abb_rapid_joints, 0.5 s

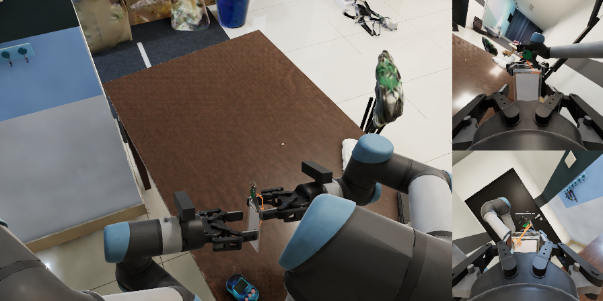R joints -210 -52 84 -19 -45 -155, 500 -177 247, -25 95 16, 77 30 -56, 63. L joints -219 -57 121 -230 -127 -25, 472 -151 221, 22 -95 -21, -78 -30 55, 85. Camera 103 -97 967, 61 -1 -79, -2 -100 0
T_ROB_R: MoveAbsJ [-209.7,-52.4,84.2,-18.9,-45.0,-154.6], vmax, fine, tool0;
T_ROB_R: g_MoveTo 63.3;
T_ROB_L: MoveAbsJ [-219.1,-56.8,121.2,-229.5,-126.9,-24.9], vmax, fine, tool0;
T_ROB_L: g_MoveTo 85.0;

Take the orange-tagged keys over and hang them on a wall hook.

T_ROB_R: g_MoveTo 23.2;
T_ROB_L: MoveAbsJ [-219.5,-56.3,120.4,-229.3,-126.3,-25.1], vmax, fine, tool0;
